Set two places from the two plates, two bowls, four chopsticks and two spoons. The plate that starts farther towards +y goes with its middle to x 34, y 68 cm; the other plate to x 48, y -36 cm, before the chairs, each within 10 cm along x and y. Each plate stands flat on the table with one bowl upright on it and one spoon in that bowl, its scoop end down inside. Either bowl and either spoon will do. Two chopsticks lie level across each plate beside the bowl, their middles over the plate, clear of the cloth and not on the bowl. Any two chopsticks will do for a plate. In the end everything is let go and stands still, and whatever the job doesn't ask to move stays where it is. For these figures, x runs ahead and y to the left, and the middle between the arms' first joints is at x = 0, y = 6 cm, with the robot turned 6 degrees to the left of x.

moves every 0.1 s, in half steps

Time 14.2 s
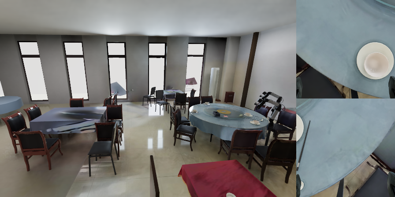C515 R999740999464586536570500571098 L999740922466588532571502570098

R490514493504494496460 L510512504496502504460
R480526483509490492460 L520526506490504507460
R461554466516480482460 L540550514483508514460
R445568456524472476471 L552558519479510524471
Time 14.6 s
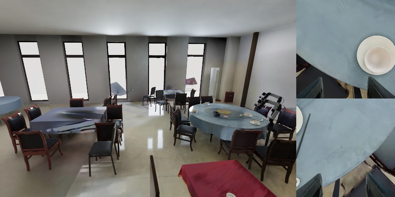C515 R999747999467588534563493577043 L999748924467590527576508565044

R432584449535466473480 L564574521473510532480
R424592452543466472494 L564584524470508541494
R418594454550466473500 L561592524469506545500
R412590460554466478500 L554592526470502549500
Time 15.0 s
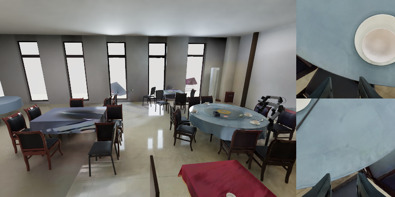C515 R999765999473588540536471589031 L999765929458590515583531546032

R410590463558466482500 L552590527474500554500
R405592464558466485500 L554590528477500554500
R403594462561466490500 L555592530479500555500
R398590460562464495500 L558592530480500557500
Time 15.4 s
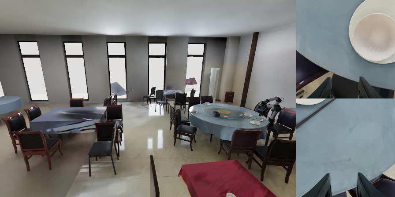C515 R999784999473580554507446584031 L999784934440580504577557527032

R395588454564462499500 L562590531483502557500
R390584452564460502500 L566590533486506554500
R388582447562458506500 L568590531489508554500
R388580445564458510500 L572588536490510552500
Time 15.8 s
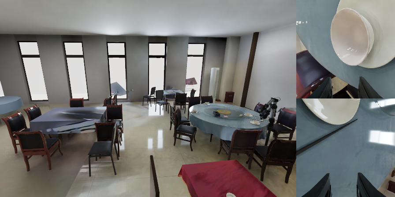C515 R999804999463566565483426565031 L999803938422562498562578509032

R390576443562458514500 L576582543493512549500
R390574440561456516500 L573574540491514548500
R408562459548466517500 L542560523491510540500
R424550474537476520500 L514548509493508533500
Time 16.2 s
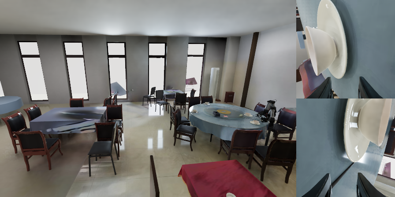C515 R999822999447549569469413538031 L999821945412547503547588501031

R445530493523488520500 L489528500493504524500
R459520501514496520500 L482520499494502517500
R470502501507500516500 L484506501496502513500
R477490503506502514500 L489498503497502511500
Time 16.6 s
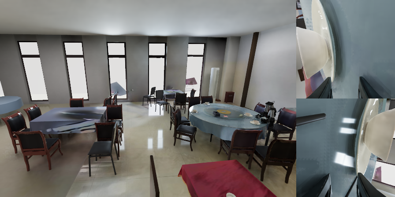C515 R999828999441542569472409531031 L999827945410543502543590500031

R487486504504502510500 L490490501497502511500
R493490504506502506500 L492488500497502511500
R499496504506504503500 L490488499496502510500
R500498506 L490488499496502510500
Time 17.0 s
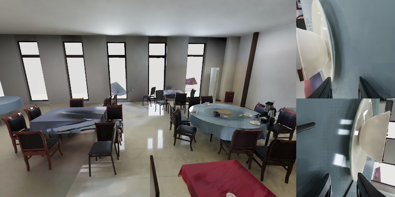C515 R999826999440540569475408530031 L999827945410543503543590501031

R500500506 L492488497493502510500
R501502504 L492486497494502508500
L493488496494500506500
L496490496
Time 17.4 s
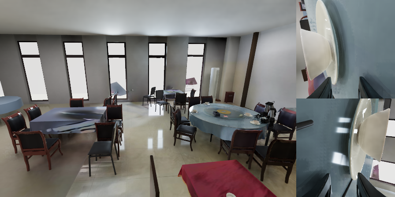C515 R999826999441538571475408529031 L999826945408540503540592499031

L497494497
hold
hold
hold
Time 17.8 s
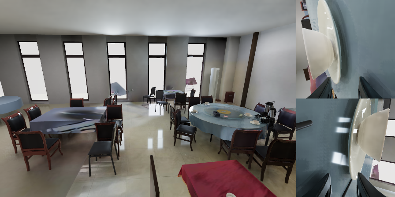C515 R999826999441538571475408529031 L999825945408539502539592498031

hold
R493502510 L490502501
R486504517 L479504501
R479504524 L467506501
R473504530 L463506503
R469504528 L465506507503504497500
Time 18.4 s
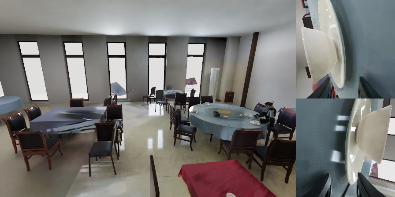C515 R999827999442537572476407529031 L999825944407537500537593497031

R466504525497494500500 L463506508504504496500
R467502521496494499500 L465506510506506497500
R472504520496492499500 L463506511507506496500
R476504513496492499500 L470506513507506496500
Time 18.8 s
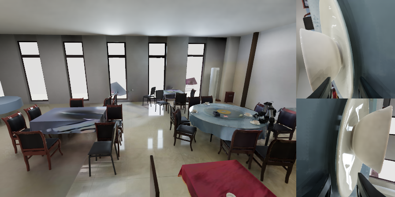C515 R999827999442537572476407529031 L999826943407537500537593496031

R482506507497492500500 L475506514507504496500
R484508504499494499500 L482506515507504496500
R484506504497494500500 L487504516507506496500
R483504506 L489504514507506496500
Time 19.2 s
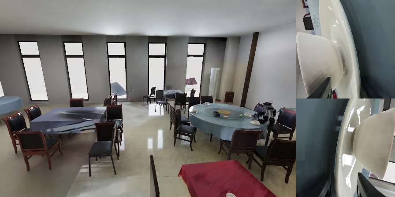C515 R999828999442538572475407529031 L999826943407537500537593496031

R483504508 L490504513507504496500
R483506508 L490504513507504496500
R484506507 L487504513508504497500
R487504504497496500469 L489502511508504497500
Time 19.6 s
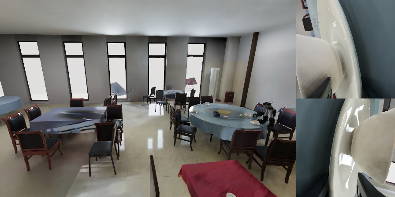C515 R999828999442538572475407529021 L999827944407538500538593496031

R490504501497496500469 L487502510508504497500
R490502501497496500488 L489500511507504496469
R489500503497496500494 L491500511506502497469
R490500501496496501494 L494496511506502497488
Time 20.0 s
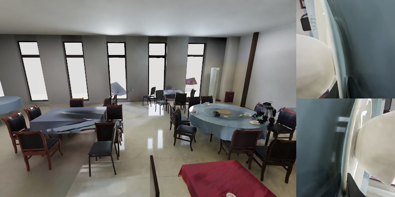C515 R999829999441538571474408529006 L999828944408539500539592497007

R490500501497498503494 L494494511506504500494
R492500503 L494494511506504500494
R492500503 L496494510507504501494
R499500493 L496494510507504501494
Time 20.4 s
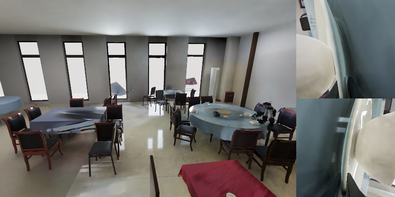C515 R999829999441539571475408529006 L999828944408540500540592497007

R507498484497498500494 L497494511507504501494
R516498476 L496482510506504503494
R524498470 L497472511506504506494
R533498462 L499458510503504508494
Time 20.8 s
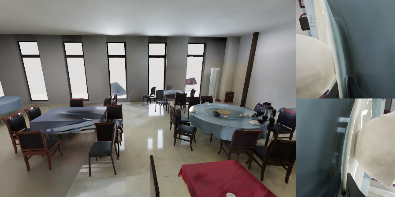C515 R999829999441539571476408530006 L999828944408540500540592499007

R538496453 L500444508503504511494
R543496452 L499436507501506513494
R543494455 L499430507499506516494
R543486461503502500494 L497440506497506514494
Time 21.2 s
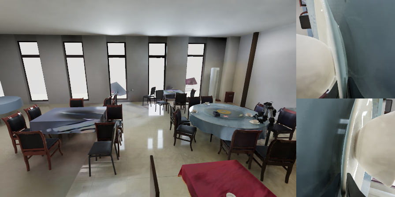C515 R999829999440539569475408530006 L999825944408539500539592501007

R541480465 L497450506496506516494
R537464472506504503494 L496458507497508514494
R530450479508504506494 L497462508497508511494
R523438486508504509495 L497464508497510511494
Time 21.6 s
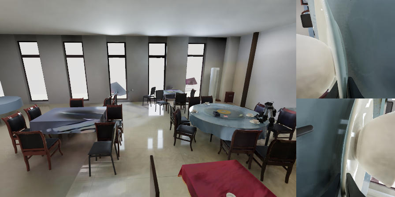C515 R999829999440540569472408528006 L999823944408538499538592502007

R514428492510506513495 L497464508496510513494
R507428496508508514495 L497466508497508511494
R500432497507508518495 L497472506496508510494
R497432500507510521495 L499482504497504506494
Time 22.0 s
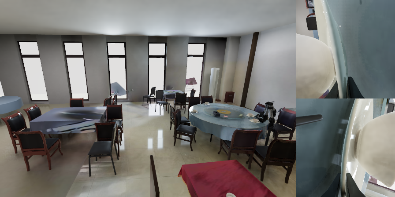C515 R999828999440541568468409527006 L999820945406534502534594500007

R496434501507510521495 L500490503
R496434501507510521495
R496434501507510521495
R494436503507510521495 L501504499
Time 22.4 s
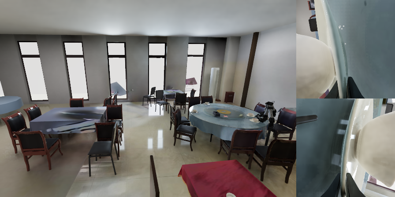C515 R999825999439540569470408527006 L999818945406533502533594498007

R494446506506510520495 L501504499
R497464508506508514495 L501504499
R501484507503506508495 L501504499
R503498506 L501504499
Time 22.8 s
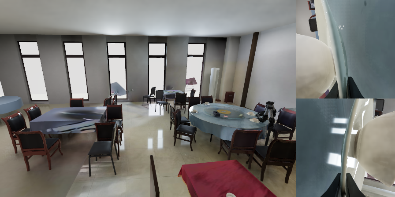C515 R999819999439533572478406525006 L999818945406533502533594499007

L501504499
L501504499
L501504499
R499504499 L501504499
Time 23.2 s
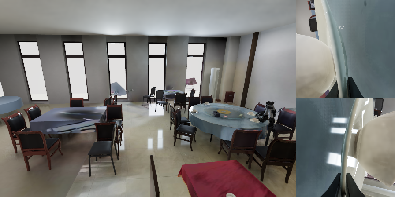C515 R999819999439533572479406525006 L999818945406533502533594499007

R500504500 L501504499
R500504500 L501504499
R500504500
R500504500 L501504499
R500504500
R500494500 L499494499
R500484500 L497482497
R510480513500504497495 L483478494
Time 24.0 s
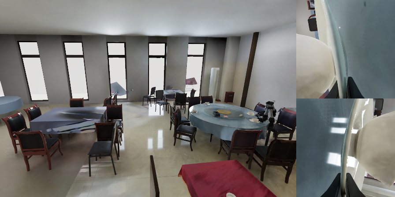C515 R999819999439533572479406525006 L999818945406534502534594500007

R517478526499508499495 L469476489
R532484547499516499495 L451482481496498501494
R546492569499522499495 L438492480496498504494
R565500594500530497495 L431496484497498506494
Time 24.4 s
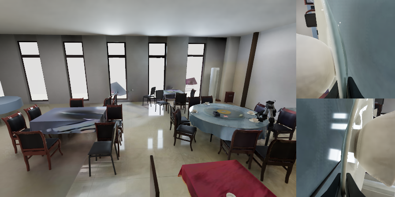C515 R999817999444534576480406527006 L999816941407536497536593500007

R575500606501536499495 L428494490499502507494
R579496613501540501495 L429492497501506507494
R580490615501542504495 L432488503503508508494
R582486616503542506495 L438488508504508510494
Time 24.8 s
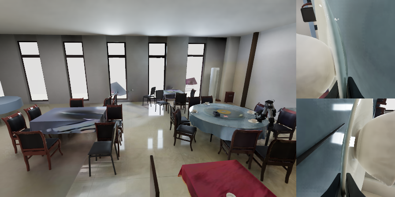C515 R999818999461536585483407531006 L999817936408538492539592499007

R580484618504542507495 L442488515506508511494
R579484616504542507495 L443486517506508514494
R577486615506542506495 L445484515507508516494
R573486608506538503495 L446480517508506517494
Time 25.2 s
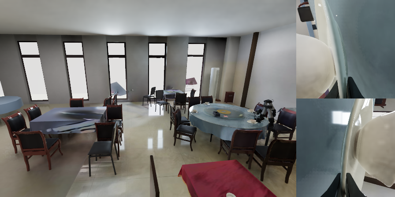C515 R999818999481535592492406534006 L999818933409540491541591497007

R569486601506534503495 L445476518510506518494
R558490584504528501495 L446474520513504518494
R548496571503524500495 L445470518514504520494
R530514547500514500495 L443468520515502521494
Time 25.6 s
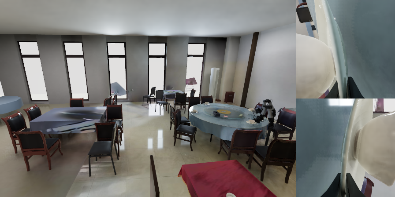C515 R999816999498533594499406533006 L999819931409541491542591495007

R515528533499508499495 L443468520515500521494
R499538516 L443466520517498523494
R493544507496498499495 L441464520518498521494
R489532503 L438464517518498521494
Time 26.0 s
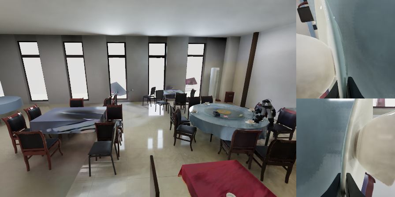C515 R999820999501533594499406533006 L999819929409540490541591493007

R489520503 L436466515520498520494
R487512504 L431466515523496520494
R487512504 L428470518523498517494
R490514504 L418472514523498517494
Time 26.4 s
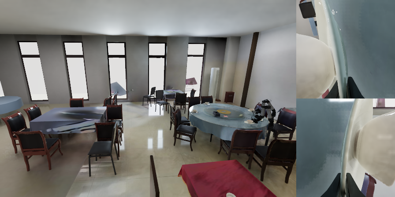C515 R999820999500533594500406533006 L999818926409538486539592494007

R492514503 L411474510521498516494
R496514501 L397472507523498517494
R497510500 L385466507524498518494
R499504501 L388462515527502521494
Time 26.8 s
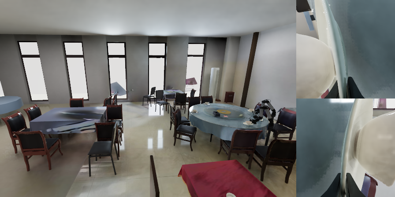C515 R999822999499534594499406534006 L999821919411541479543590493007

L392458525530504524494
L415466537531506526494
L433478544531508526494
L450482544530508524494
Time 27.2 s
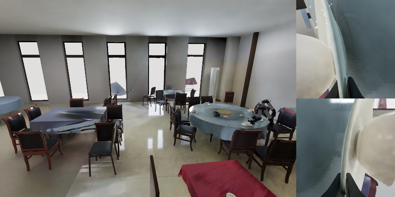C515 R999822999499534594499406534006 L999824918412543478545589493007

L459480541531506526494
L462466541531504528494
L462460538531504528494
L465458535530504527494
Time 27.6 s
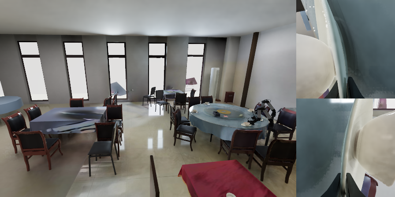C515 R999822999499534594499406534006 L999826919412543480545589494007

L466458534528504526494
L466458534528504526494
L466458534528504526494
L467456532528504526494
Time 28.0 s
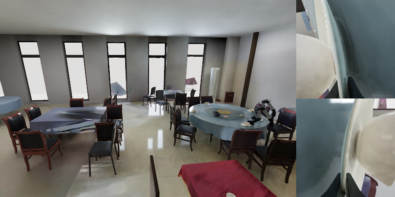C515 R999822999499534594499406534006 L999827919411542481544590494007

L470456532527504524494
L474456528524502524494
L476456524523500523494
L477456520523498523494
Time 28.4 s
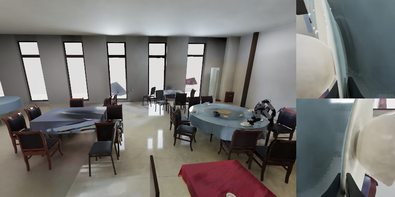C515 R999822999499534594499406534006 L999826921410541484542591496007

L480460517520498520494
L483464514517498517494
L486470511514498514494
L489476508511498511494
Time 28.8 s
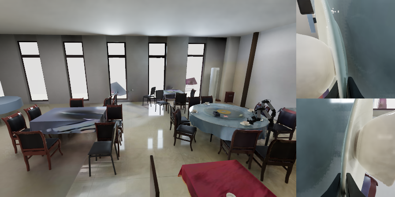C515 R999822999499534594499406534006 L999823922408537485538593501007

L491480506508498509494
L494486503506498506494
L497490500
L499494499
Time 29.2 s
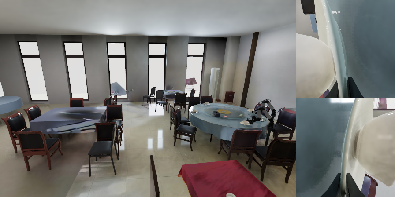C515 R999822999499534594499406534006 L999822923407535486535593503007

L499494499
L500496500
L500496500
L500496500
hold
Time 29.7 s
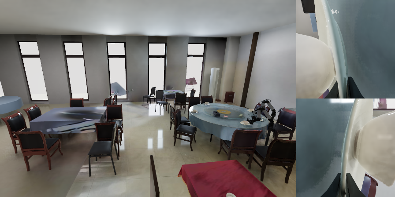C515 R999822999499534594499406534006 L999822923407535486535594504007

hold
hold
hold
hold
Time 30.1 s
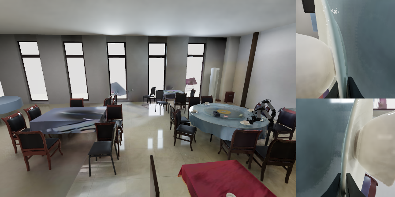C515 R999822999499534594499406534006 L999821923407535486534594504007

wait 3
R500512500497500500495 L500516500
R500526500494500500495 L500528500500500494494
R500536500492500500495 L500538500500500492494
R500544500489500500495 L506552497499502487494
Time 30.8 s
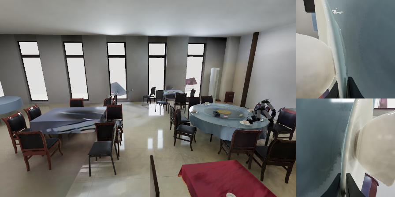C515 R999824999500535594499406535006 L999821924407534486533594507007

R500544497487500501495 L510564493496502482494
R499542496484500501495 L513568490496504479494
R499534496487498501495 L511558494496504482494
R501526496490498501495 L511548497496506484494
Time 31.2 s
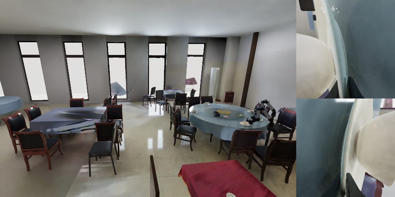C515 R999828999499539592500408539006 L999824923408537485536593508007

R503522494492498500495 L510542499496506487494
R503518494494500500495 L511540497496506487494
R503516494494500500522 L511538497494506489521
R503514494494500500522 L513538496494504489521
